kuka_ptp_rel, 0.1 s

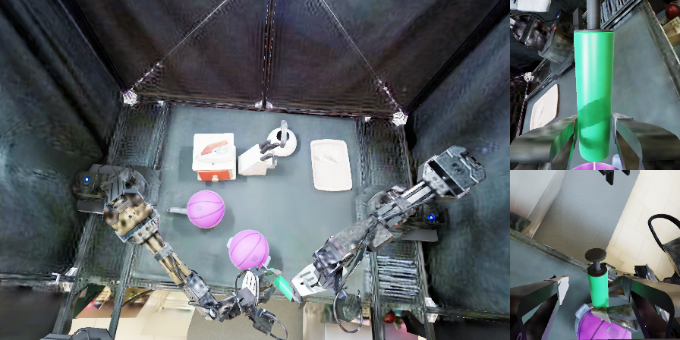R joints 35 -3 8 16 59 -90, -293 -144 247, -45 20 -87, -41 82 40, 56. L joints -42 40 -21 67 65 -44, -263 -78 156, 41 -78 -47, -68 7 -73, 24. Camera -296 0 1042, 39 1 -92, 8 -100 2

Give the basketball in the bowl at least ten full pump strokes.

R: PTP_REL {A1 0.43, A2 0.51, A3 -0.19, A4 -0.01, A5 -0.19, A6 -0.73}
R: GRIP(56.1)
L: GRIP(0.0)
